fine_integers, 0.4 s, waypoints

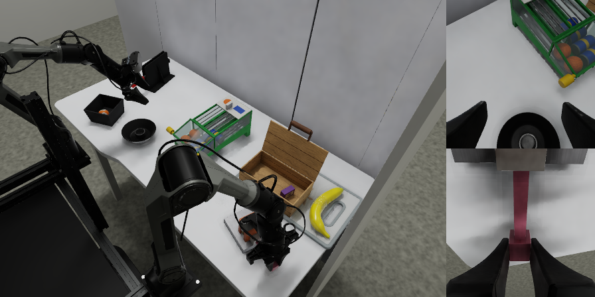R 211 -453 41, -5 -21 -98, 96 -27 0, 20. L 293 212 191, 52 -38 -77, -59 -81 0, 80. Camera -122 -603 836, 48 49 -73, 72 -70 0
21081,-45286,4081,23888,18107,-2534,1980,29303,21224,19097,26325,-8520,9529,7970

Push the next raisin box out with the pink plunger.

22099,-42794,4081,23882,18136,-2547,1312,29260,21234,19016,26316,-8569,9516,7989
